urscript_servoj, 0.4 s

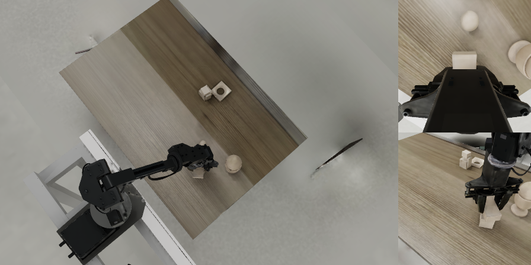R joints -16 1 33 1 55 -60, 253 -71 56, 1 0 -100, 69 -72 0, 29. Camera 95 -251 1396, 16 18 -97, 75 -66 0
servoj([-0.2731, 0.0199, 0.5734, 0.0185, 0.9681, -1.0527])
rq_move(111)

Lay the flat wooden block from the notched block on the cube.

servoj([-0.2821, 0.0276, 0.5658, 0.0198, 0.9781, -1.0525])
rq_move(164)
